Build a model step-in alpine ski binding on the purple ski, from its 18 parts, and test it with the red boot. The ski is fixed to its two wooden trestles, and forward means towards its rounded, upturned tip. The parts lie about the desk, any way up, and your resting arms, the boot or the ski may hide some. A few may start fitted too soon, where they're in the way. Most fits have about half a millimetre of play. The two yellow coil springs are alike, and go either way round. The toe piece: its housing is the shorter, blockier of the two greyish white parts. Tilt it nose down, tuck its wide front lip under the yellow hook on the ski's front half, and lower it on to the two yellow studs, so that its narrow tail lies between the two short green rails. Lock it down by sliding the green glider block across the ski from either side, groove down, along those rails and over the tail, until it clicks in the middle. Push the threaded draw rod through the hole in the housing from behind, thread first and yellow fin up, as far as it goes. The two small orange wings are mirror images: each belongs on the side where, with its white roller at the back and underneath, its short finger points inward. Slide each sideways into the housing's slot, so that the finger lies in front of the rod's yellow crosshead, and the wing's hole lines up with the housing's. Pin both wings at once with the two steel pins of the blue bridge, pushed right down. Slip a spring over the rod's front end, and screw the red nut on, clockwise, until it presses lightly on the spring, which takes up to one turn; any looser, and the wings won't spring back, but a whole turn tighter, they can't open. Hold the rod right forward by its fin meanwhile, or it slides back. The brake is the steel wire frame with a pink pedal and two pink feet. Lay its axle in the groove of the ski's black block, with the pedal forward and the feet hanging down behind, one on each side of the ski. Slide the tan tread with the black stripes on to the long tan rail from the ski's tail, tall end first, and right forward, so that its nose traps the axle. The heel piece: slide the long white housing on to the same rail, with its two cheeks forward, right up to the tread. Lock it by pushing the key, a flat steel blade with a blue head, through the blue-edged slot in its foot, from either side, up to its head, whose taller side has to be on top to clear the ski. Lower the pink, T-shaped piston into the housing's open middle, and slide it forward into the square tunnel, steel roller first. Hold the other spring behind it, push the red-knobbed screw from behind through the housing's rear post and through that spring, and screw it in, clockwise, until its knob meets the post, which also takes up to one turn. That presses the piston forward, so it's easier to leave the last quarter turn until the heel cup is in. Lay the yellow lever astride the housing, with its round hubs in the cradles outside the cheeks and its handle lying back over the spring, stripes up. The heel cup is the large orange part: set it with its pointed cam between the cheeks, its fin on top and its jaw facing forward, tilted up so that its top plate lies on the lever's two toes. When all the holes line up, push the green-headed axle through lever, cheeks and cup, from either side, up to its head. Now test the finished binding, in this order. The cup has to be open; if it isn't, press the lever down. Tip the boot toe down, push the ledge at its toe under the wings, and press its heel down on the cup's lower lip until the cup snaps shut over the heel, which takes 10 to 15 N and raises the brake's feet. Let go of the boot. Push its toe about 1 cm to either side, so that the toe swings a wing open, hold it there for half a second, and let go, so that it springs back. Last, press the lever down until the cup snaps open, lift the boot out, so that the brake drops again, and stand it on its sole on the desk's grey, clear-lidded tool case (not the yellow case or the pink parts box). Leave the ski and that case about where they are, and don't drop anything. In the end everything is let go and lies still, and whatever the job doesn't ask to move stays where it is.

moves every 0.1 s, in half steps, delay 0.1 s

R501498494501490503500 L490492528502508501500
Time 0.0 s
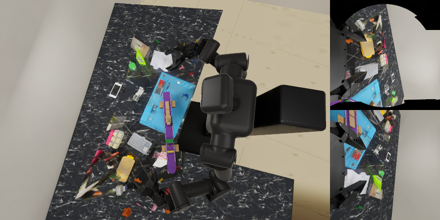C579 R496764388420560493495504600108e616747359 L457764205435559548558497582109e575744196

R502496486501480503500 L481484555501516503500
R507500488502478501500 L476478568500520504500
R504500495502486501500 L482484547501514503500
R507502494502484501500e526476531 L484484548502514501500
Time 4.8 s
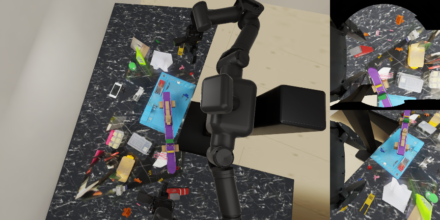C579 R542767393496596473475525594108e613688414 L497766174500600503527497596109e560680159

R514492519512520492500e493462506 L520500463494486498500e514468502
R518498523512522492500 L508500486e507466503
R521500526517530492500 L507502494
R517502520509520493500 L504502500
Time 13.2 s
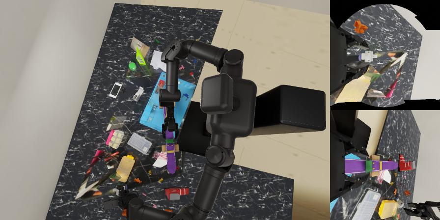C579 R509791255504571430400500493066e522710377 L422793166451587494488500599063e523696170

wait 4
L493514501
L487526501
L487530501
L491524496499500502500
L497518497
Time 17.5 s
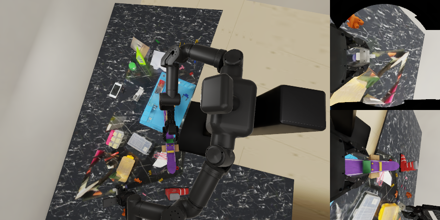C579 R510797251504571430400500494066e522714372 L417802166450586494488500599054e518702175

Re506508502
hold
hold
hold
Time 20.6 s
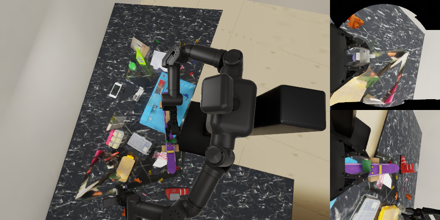C579 R514797251504571430400500493052e523716373 L417802166450586494488500599054e518702175

R509500499e507510503
R509500499
R509500499
R507500499
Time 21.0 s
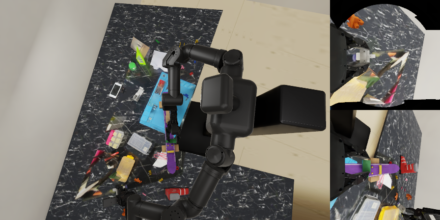C579 R515797251505571430400500493052e524716374 L417802166450586494488500599054e519701174

R507500499
R506500501
R506500501
R504500500
R504500500
R504500500
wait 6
R511500500 L512472498500504500500
R519500502 L522444499502508501500
R517500501 L517444496
R515500500 L530460502503510503500
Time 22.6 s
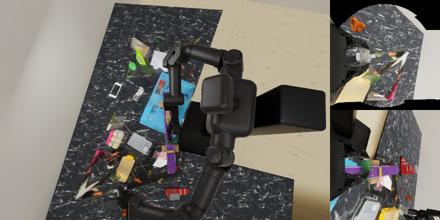C579 R518797251505571430400500493052e524717374 L420795165450586495491500600054e524696170

R515500500 L555472504503518503500
R519500502 L570476493501518503500
R513500501 L546490498500512500500
R513500501 L545490506502514501500
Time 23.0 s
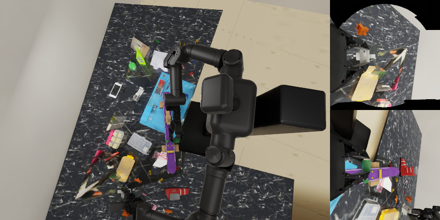C579 R520797251505571430400500493052e525717375 L431791165448586502502499600054e534688164

R515500500 L557482513503520503500
R517500501 L572482504501522503500
R513500501 L545492506502514501500
R515490500 L544492514502514501500
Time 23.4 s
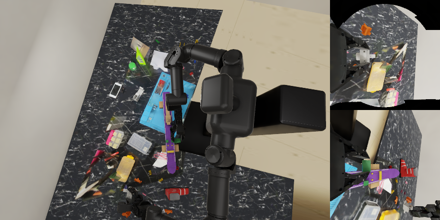C579 R524797251506571430400501493052e525718375 L442788166448585510515497599054e543681161

R513480501 L556486528503522503500
R510474502 L567488522502522501500
R507476509499502491500e506498516 L566490528504524502500
R509480515500504480500e509498519 L564488534503526503500
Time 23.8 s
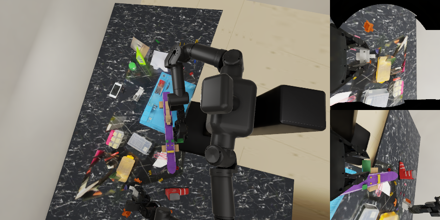C579 R528793252509571430400504492052e526717376 L453784172448583521532495595054e550675160

R506484516500506480500 L563490531503524503500e542478498
R506492516500506478500 L561490535504524502500e541482500
R507498518502506475500 L557486539505524504500
R501502518502506479500 L550486536505522504500
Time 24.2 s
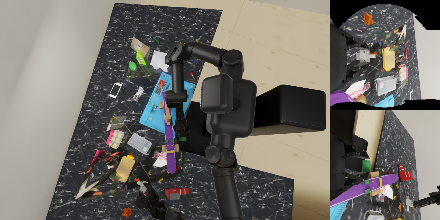C579 R532791255519568430403522495052e527717379 L466782179451581533549495587054e558670160

R501502518502506479500 L553492538503522503500
R505504519502506475500 L558492542503526503500
R501504518500506478500 L554492541504524502500
R501504518500506478500 L551494539504522502500
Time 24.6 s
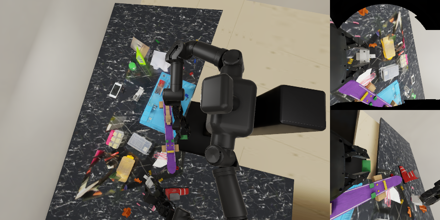C579 R535791258529565429408538498052e529717381 L477781187456579542564494577054e562666161

R504502517500506474500 L553492549505524504500
R500502515501506477500 L550494545503522503500
R502504516503506477500 L548496544504524502500e521498502
R506504518501506477500 L548494551506526502500e521502502
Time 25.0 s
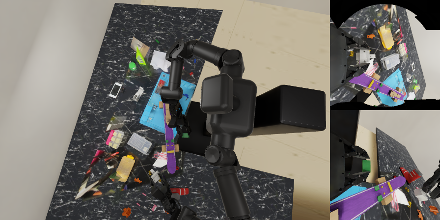C579 R538791261538559429417555500052e530718383 L487780196463577551577494564054e565664161

R503504519500506478500 L541492548505522504500
R503504519501506477500 L539492551505522504500
R506504518502504475500 L543494557505524504500
R504506517503504477500 L542496555503524503500
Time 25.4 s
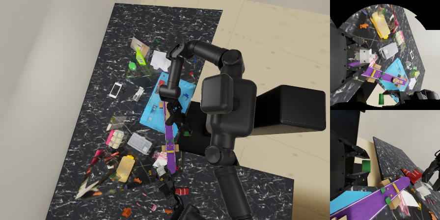C579 R541791265547551428428569502052e531719384 L496779207470575560587495549054e567664162

R504506517503506477500 L540496554504524502500
R506504516501506477500 L540496560504524502500
R506504518501506477500 L537498561505524504500
R507506520503504477500 L528500566505522504500e498520495
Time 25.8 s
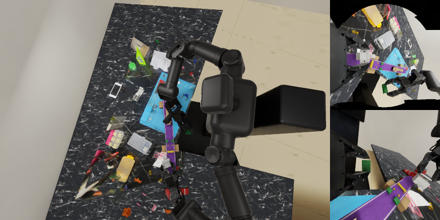C579 R543791267553542426441581504052e532720384 L504778218480573565594497533054e566665161

R507506518503504477500 L523504568504522502500e493524495
R508506517501506477500 L518500575505524504500
R504506510502504486500 L510498548503514503500
R502506512504502486500 L503502545503512503500
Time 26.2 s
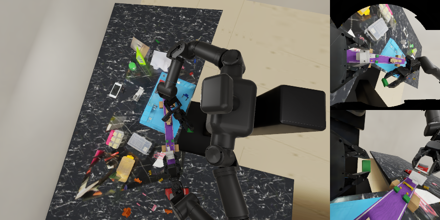C579 R546791270557535425454589506052e533721383 L509779231488572569598497519054e564669160

R503502512501502483500 L503506549503514503500
R503504512502504486500 L504502556504514502500
R504506510503504488500 L502502542503510503500
R501504509500502489500 L500502537503510503500
